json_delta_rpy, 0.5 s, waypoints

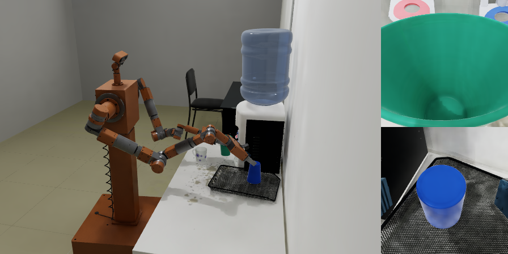R 783 -244 139, 74 20 -64, 26 -97 -1, 88. L 647 16 127, 95 0 -31, 2 -100 5, 74. Base. Camera 642 -1913 922, -10 93 -34, 99 11 0

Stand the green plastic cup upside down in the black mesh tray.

{"right": {"position": {"x": -0.1, "y": 0.0, "z": -0.1}, "rotation": {"roll": 0.0, "pitch": 0.1, "yaw": 0.1}}, "left": {"position": {"x": -28.5, "y": -36.0, "z": 14.7}, "rotation": {"roll": -32.3, "pitch": 2.1, "yaw": -1.7}, "grip": 0.80}, "base": {"forward": -0.2, "left": -0.1, "turn_left": 0.0}}
